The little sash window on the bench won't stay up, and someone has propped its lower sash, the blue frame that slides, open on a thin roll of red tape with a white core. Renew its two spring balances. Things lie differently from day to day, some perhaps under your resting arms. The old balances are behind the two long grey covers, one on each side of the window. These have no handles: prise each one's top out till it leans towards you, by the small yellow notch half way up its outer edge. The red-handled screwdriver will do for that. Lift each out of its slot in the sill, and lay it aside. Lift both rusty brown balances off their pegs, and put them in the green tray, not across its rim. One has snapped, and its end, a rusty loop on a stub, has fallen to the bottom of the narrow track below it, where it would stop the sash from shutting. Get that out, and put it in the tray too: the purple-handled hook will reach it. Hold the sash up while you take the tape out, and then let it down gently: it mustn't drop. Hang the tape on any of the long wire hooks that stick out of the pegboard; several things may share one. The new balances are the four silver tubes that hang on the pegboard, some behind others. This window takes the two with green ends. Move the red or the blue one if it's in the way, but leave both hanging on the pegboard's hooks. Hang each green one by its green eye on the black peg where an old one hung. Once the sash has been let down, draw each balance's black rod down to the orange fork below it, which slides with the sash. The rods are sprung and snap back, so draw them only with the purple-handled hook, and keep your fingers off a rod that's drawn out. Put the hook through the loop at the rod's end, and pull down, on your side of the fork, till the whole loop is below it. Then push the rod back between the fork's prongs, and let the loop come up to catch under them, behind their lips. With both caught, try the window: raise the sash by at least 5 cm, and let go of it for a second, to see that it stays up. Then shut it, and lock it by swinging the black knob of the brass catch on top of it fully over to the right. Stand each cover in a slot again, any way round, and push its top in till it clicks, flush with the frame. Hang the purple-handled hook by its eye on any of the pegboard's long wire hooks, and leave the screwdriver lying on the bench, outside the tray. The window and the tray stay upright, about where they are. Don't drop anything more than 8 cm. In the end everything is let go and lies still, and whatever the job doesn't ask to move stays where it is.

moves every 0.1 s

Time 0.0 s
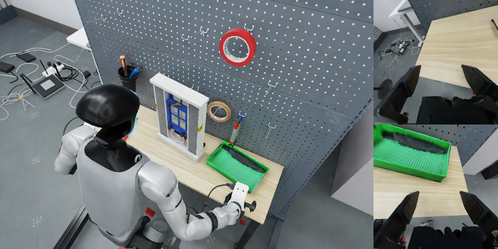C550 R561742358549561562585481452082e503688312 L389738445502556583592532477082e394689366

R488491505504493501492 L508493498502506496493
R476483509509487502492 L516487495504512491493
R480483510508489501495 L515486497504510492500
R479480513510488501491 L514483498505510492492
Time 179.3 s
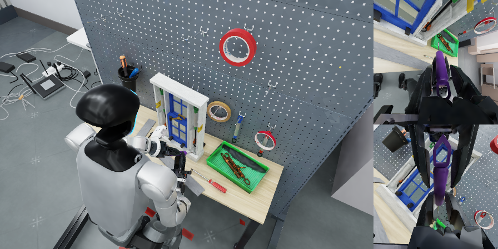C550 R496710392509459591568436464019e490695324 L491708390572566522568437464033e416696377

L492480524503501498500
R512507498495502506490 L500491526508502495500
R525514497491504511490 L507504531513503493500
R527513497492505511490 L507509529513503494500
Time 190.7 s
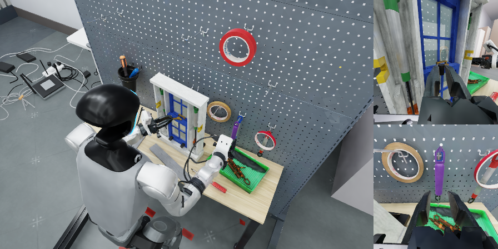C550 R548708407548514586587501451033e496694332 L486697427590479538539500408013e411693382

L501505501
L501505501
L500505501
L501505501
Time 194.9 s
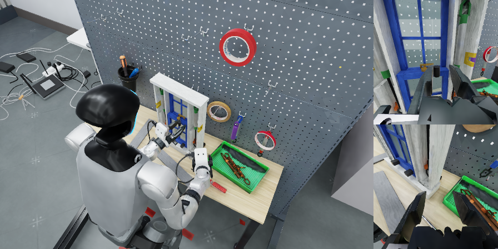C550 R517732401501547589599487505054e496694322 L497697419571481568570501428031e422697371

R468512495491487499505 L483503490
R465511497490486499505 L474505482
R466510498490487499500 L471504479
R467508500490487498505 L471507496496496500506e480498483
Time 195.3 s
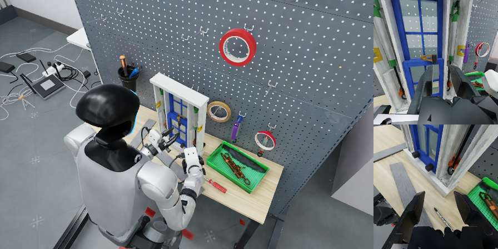C550 R505735400488555582597488522059e496694321 L490700411573484566567501426032e415697367

R469506502490487498505 L470515510492493503506e482497488
R470503503491487498500 L470521518490492505500
R471503503490485499500e509498512 L469524523488491507507
R470502504490484500500e511498516 L468527525486491509507
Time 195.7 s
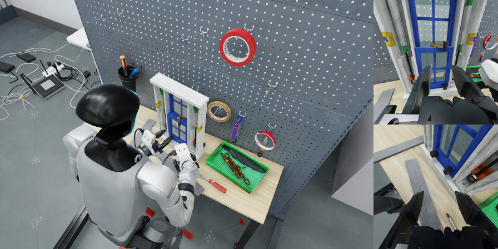C550 R495736402476564573592489539063e497694325 L482708414571497571571498429040e410696364

R476503503491486500500 L472522523487491507500
R474504503491486501500 L471522524487491508507
R475504504490485500500 L469524526486491510507
R481503504492487500500 L473519522489492508500
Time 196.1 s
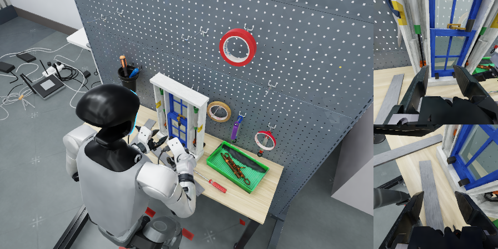C550 R486735404464570562583494555063e500693332 L475716420565516574575496434048e406695365

R479505503490487500500 L472520524488492509507
R475504506490484499500 L469522525486491510507
R482504505491488498500 L473517522488492508500
R491505500494494498500 L472515523488491508507
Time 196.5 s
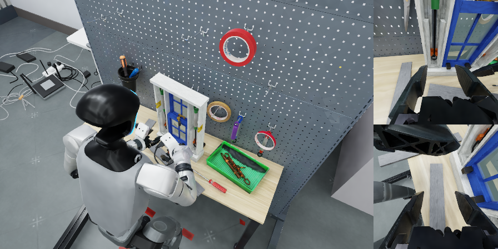C550 R479735407455575549573499568063e501691340 L468723425559532574579496438054e403694367

R499504498497499499500 L469516526487491509507
R503502500 L473512523490492508500
R503501501 L470513522489491508500
R502500502 L467515524487490510500
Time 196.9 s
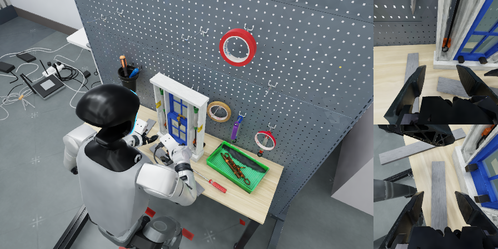C550 R479737405455576547573501569063e501691340 L461729431551550570582496443061e402693371

R502500502 L472510522490492508500
R503500502 L472510520490492508500
R502500501 L471511519490492508500
L470510520490491508500
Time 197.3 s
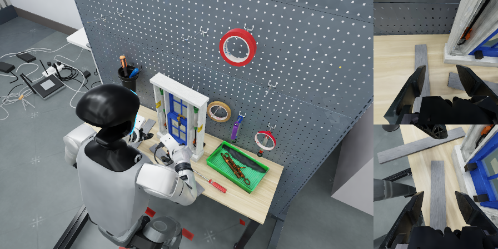C550 R479737406456577547573500569063e501691341 L455733435543562566585497447061e402692376

L476506515493492506500
L478503514495493505500
L480501514496494504500
L479501515496493504500
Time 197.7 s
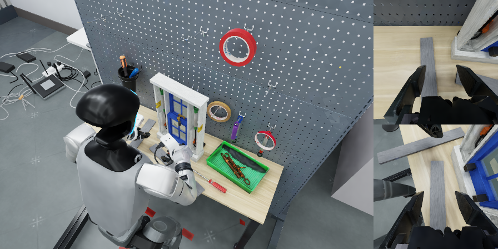C550 R480737406456577547573500568063e501691341 L450736437536571561587498450061e402691379

L482500514497493503500
L483499513497494503500
L483498513498494503500
L482498514498494503500
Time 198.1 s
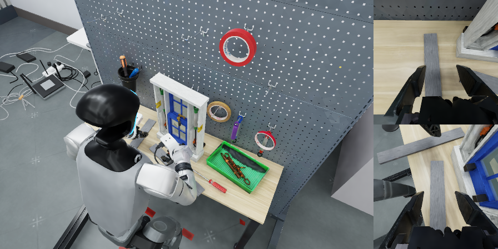C550 R480737406456577547573500568063e501691341 L447738438533575558588499452061e402690381

L484498513498494503500
L486497512499495502500
L489496510500495501500
L490494510502495500500
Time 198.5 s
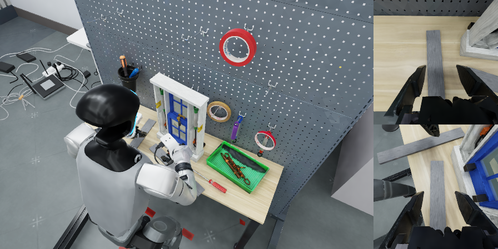C550 R480737406456577547573500568063e501691341 L445739439530578555588500453061e403690383

L491494510502495500500
L492493510502496499500
L492493510502496499500
L494495508502497499500e501501499
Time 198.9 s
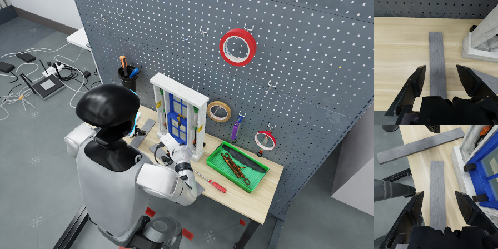C550 R480737406456577547573500568063e501691341 L444738441529577557589499455061e402689383

L496497505e502502498
L496499503
L497500501
hold
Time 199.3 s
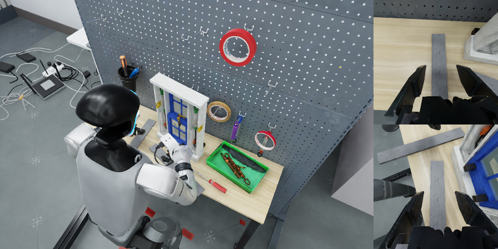C550 R480737406456577547573500568063e501691341 L443737442528577558590500457061e403690383

hold
hold
hold
hold
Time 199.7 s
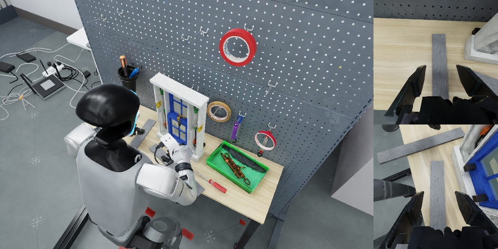C550 R480737406456577547573500568063e501691341 L443737442528577558590500457061e403690383

hold
R499507500494500494500 L501507501494499503500
R498515501488500489500 L502514502489499505500
R498522499483500484500 L501521502484499507500
R500526495481500483500 L499525499482500508500
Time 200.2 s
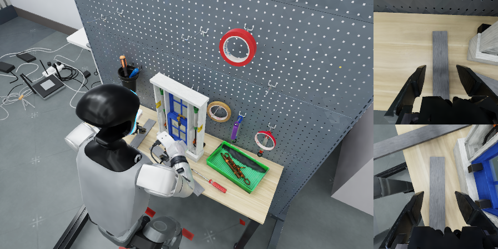C550 R478739408463584539572500569063e499690347 L444739444524582552590501457061e407689387

R501527494480500482500 L500527498481500508500
R504528493480501482500 L499527497482500508500
R503527495486501487500 L498527498488500506500
R504528495492501493500 L496527499494500505500
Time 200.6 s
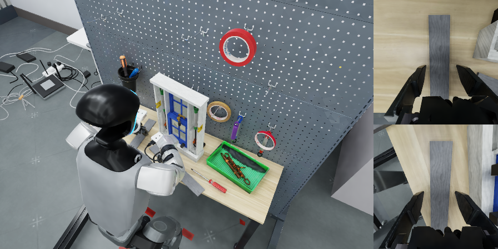C550 R477748408480596520572500569063e491685359 L445748444517592534590499457061e416686396

R503519496497500497500 L497518500498500502500
R501509497 L499508502
R500502499500500500460 L499502501500500501460
R499501499500500500460 L498502499499500502460
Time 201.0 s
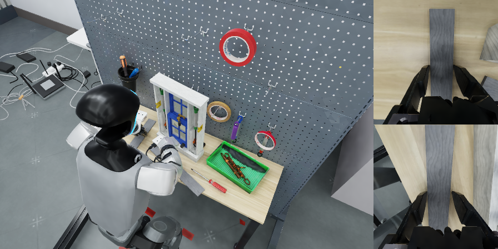C550 R478751407483597519572499569047e489684361 L445751445517592535591500458046e418685397

R499501499500500500460 L499502497499501501460
R499501499500500500460 L500502497499501501460
R499501499500500500460 L500502498499501501460
R499501499500500500460 L499502498499500501460
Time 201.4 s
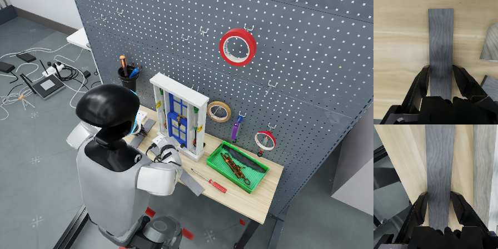C550 R478751407483597519572499569045e489684360 L445751445516592535590500457044e418685397

R499484498 L497484496499500500490
R500466497501500501490 L495466495499499499490
R503459493508498502490 L489464492500497491490
R508462489515497501490 L486471493503495484490
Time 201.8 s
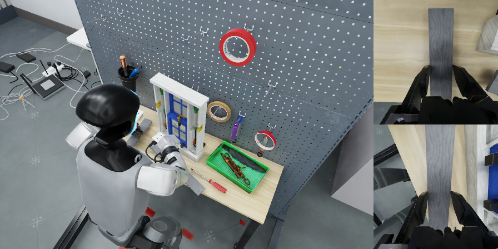C550 R479744405481596521573499569045e494686356 L441745441516594532591499458044e412686395

R508464487521497503490 L484471496508494480490
R511462491525498502490 L492463501513493478490
R511459497527499503490 L502451507519494478490
R516458501527502501490 L504445508522494480490
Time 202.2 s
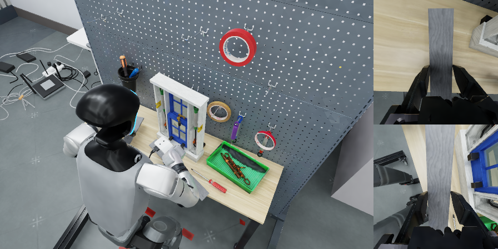C550 R482733398476586544571485568045e503691337 L434737436532585543592483465044e398687382

R517455505527504501490 L507443509524496482490
R517453508527505501490e507498468 L510444508524496484490
R517454511526506502490e504497474 L513446508524497485490
R515455512525507503490 L513446509525497486490
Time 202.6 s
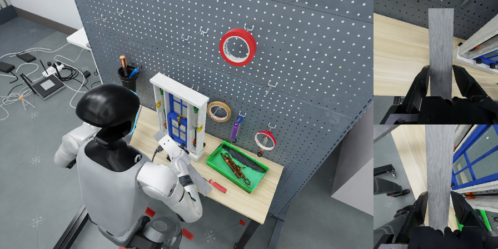C550 R487719399477569568576468557045e505691326 L437722437543565562590476463044e393688372

R512456513524508503490 L512450509525498488490
R514456514524509502490 L511451510526498489490
R512458515524509502490 L512455510526499490490
R511460514523509503490 L513457510526500491490
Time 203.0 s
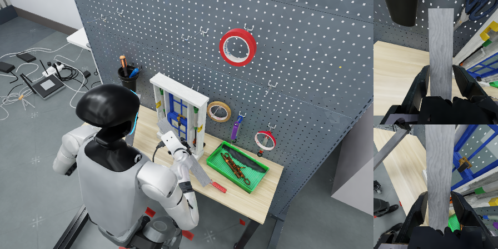C550 R491706404483548586582458540045e502691321 L442709439549541577587475458044e394689366

R509463513523509503490 L512460510527500493490
R508466512522510503490 L512462509527501493490
R505471509522510503490 L511467508526502494490
R504475507521511504490 L509470507526503496490
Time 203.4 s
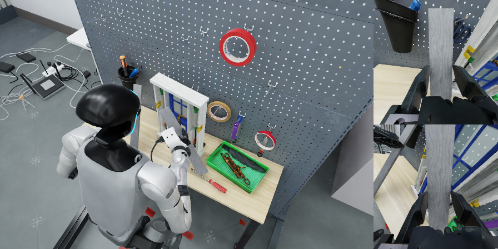C550 R492695408491523597588455519045e496693319 L446698443552514584585481451044e398691364

R502478503520511504490 L508473505526504497490
R500478502521512505490 L508475503526504497490
R498481499520512505490 L508478499526505497490
R498483497520512506490 L508480494525506497490
